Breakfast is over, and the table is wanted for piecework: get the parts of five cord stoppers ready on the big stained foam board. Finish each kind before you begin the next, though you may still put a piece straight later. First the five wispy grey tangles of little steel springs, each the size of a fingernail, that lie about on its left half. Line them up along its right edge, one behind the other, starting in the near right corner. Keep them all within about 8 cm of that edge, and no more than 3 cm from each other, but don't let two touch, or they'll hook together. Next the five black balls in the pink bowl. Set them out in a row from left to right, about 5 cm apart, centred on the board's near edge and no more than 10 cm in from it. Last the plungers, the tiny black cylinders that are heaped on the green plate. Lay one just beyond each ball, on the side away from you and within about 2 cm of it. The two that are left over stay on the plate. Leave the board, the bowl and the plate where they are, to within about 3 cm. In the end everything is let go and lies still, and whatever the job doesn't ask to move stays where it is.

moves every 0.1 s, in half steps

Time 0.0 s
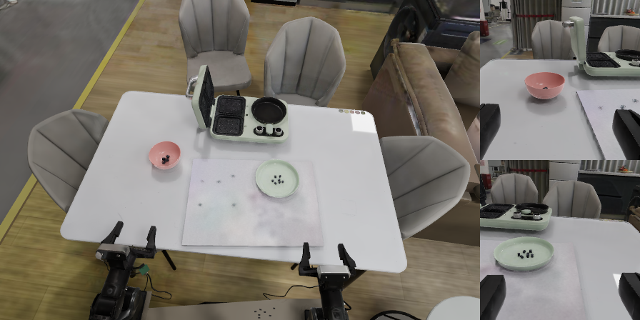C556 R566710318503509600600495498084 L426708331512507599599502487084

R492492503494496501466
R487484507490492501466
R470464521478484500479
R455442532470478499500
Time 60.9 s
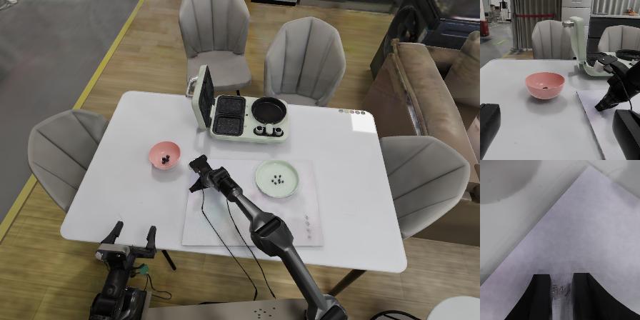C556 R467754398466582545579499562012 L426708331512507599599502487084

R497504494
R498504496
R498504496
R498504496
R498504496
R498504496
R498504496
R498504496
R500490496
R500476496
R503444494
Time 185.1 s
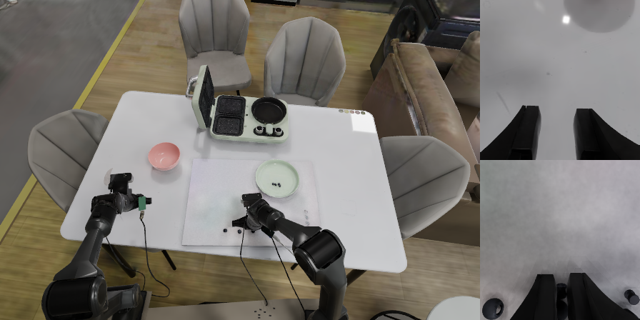C556 R518754348499599517600500509007 L413723358496588548600500508024

R500500500500500500514
R500500500500500500510
R500500500500500500505
hold
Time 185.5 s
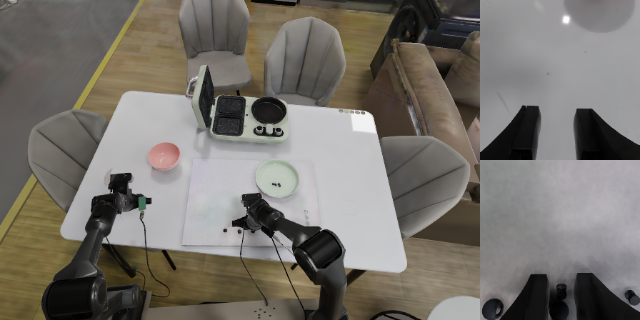C556 R518754348499599517600500509017 L413723358496588548600500508024

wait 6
R500488500
R500476500
R505448508500494500517
R507420515500490500517
R522412544502472500509
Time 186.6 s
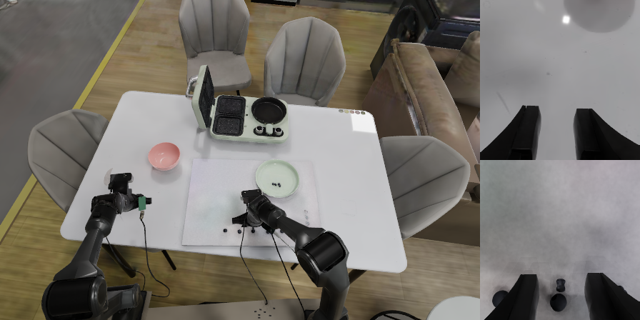C556 R518748350498599517599499513033 L413723358496588548600500508024

R536418567502460500500
R555440599504432500500
R563458621504412500500
R568482630504400500500
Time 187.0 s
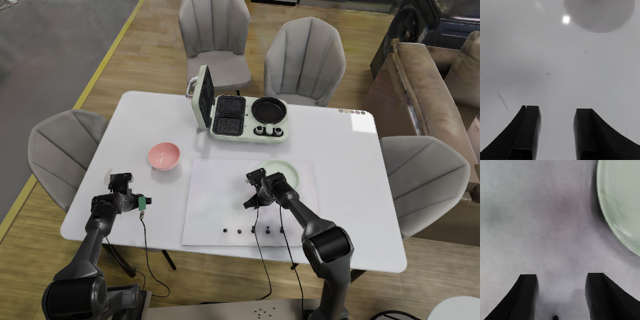C556 R526739368492598518588498548033 L413723358496588548600500508023

R566492629502398500500
R554498612502416502500
R545500596502432504500
R533504571503458506500
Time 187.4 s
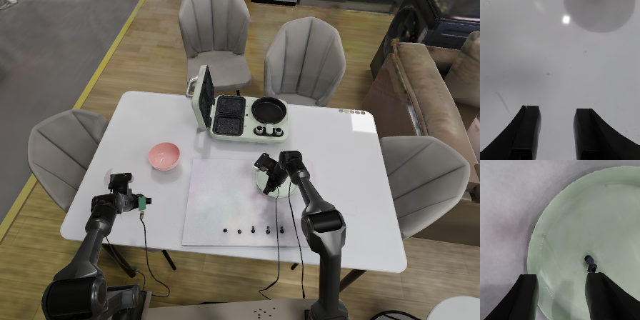C556 R537743388486598513558497582033 L413723358496588548600500508023

R523506556503476506500
R511502531501490508500
R499498516499496508500
R494486505499498508500
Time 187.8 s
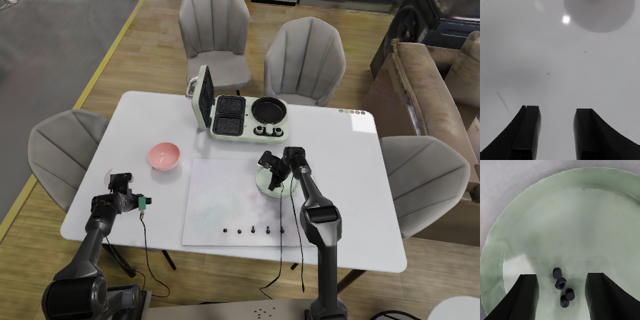C556 R540748394485598511552498585033 L413723358496588548600500508023

R492476501501500508500
R492470499501500508500
R492468499503500508500
R492468499503500508500
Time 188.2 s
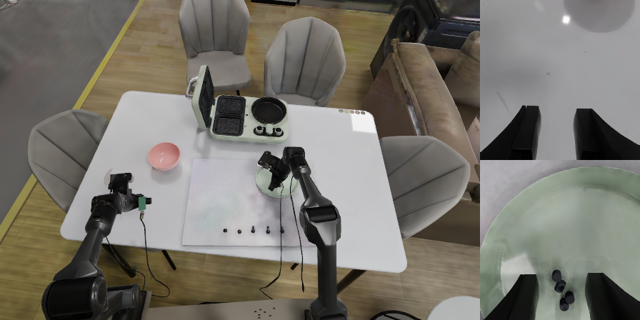C556 R540749394485598511552499585033 L413723358496588548600500508023

R492468499503500508500
R494470499503500506500
R496474500
R498482500
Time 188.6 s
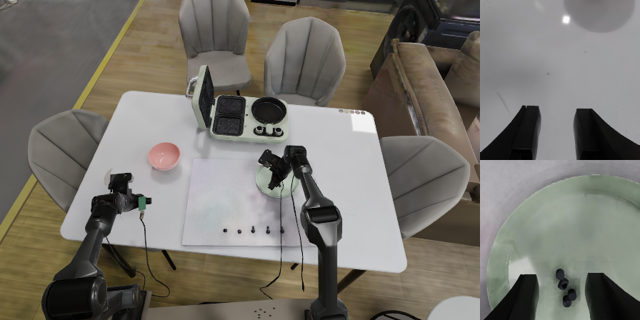C556 R539746394482598511552500585033 L413723358496588548600500508023

R500490502
hold
hold
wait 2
R496514500500500500495
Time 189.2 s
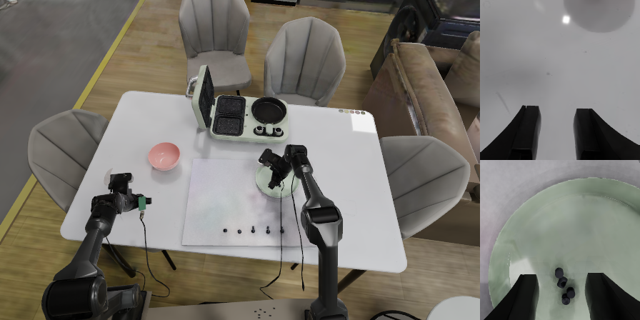C556 R539745394482598512552499585033 L413723358496588548600500508023

R492526503500500500495
R488538503498500500494
R486550503498500500494
R488552501498500500495
